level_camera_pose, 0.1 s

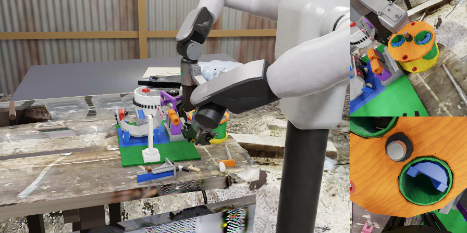R 48 515 1296, 0 100 3, -90 1 -43, 23. L 54 470 1030, -11 68 72, 89 38 -23, 13. Camera 531, 0 36 93, 100 0 0
R512629574500600503410501457023 L513618507489568572589538477013

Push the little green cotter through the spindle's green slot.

R515629575500600502410501457022 L513618507490568572589538477012
